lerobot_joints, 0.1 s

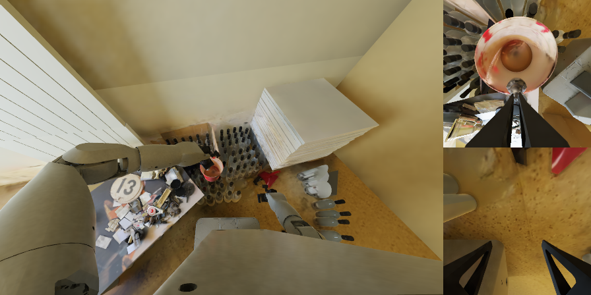R joints -5 -8 3 29 -2 -34 8, 323 -319 -153, 0 1 -100, 0 -100 -1, 89. L joints 64 39 -110 -86 75 54 -6, 494 155 185, 0 1 -100, -81 -59 0, 9. Torso joints -382. Base. Camera 162 62 1003, 51 -1 -86, -1 -100 1
{"right_j1.pos": -5.2, "right_j2.pos": -8.4, "right_j3.pos": 2.9, "right_j4.pos": 29.4, "right_j5.pos": -2.3, "right_j6.pos": -34.5, "right_j7.pos": 7.5, "right_grip.pos": 99, "left_j1.pos": 64.0, "left_j2.pos": 38.8, "left_j3.pos": -110.2, "left_j4.pos": -86.0, "left_j5.pos": 75.1, "left_j6.pos": 54.1, "left_j7.pos": -6.2, "left_grip.pos": 10, "t1.pos": -381.9, "forward.pos": 0.0, "left.pos": 0.0, "turn_left.pos": 0.0}

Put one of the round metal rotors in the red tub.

{"right_j1.pos": -5.2, "right_j2.pos": -8.4, "right_j3.pos": 2.9, "right_j4.pos": 29.4, "right_j5.pos": -2.3, "right_j6.pos": -34.5, "right_j7.pos": 7.5, "right_grip.pos": 99, "left_j1.pos": 64.3, "left_j2.pos": 38.2, "left_j3.pos": -110.2, "left_j4.pos": -85.2, "left_j5.pos": 74.6, "left_j6.pos": 54.1, "left_j7.pos": -5.6, "left_grip.pos": 0, "t1.pos": -381.9, "forward.pos": 0.0, "left.pos": 0.0, "turn_left.pos": 0.0}
